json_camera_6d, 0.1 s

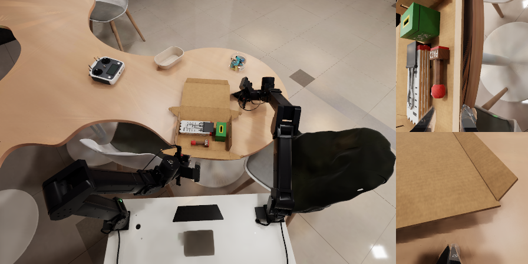R 198 -204 1137, -87 -10 47, 36 -78 51, 0. L -39 113 883, 51 -28 81, -6 93 36, 21. Camera 875, 1 -53 -85
{"right": {"position": [0.198, -0.204, 1.137], "rotation": [-0.319, -0.620, -0.716, 0.365, -0.778, 0.511], "gripper": 0.000}, "left": {"position": [-0.039, 0.113, 0.883], "rotation": [0.858, 0.230, -0.460, -0.058, 0.932, 0.358], "gripper": 0.021}}

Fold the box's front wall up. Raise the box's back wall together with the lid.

{"right": {"position": [0.199, -0.210, 1.134], "rotation": [-0.317, -0.609, -0.728, 0.373, -0.785, 0.495], "gripper": 0.000}, "left": {"position": [-0.036, 0.114, 0.886], "rotation": [0.873, 0.233, -0.429, -0.034, 0.906, 0.423], "gripper": 0.020}}
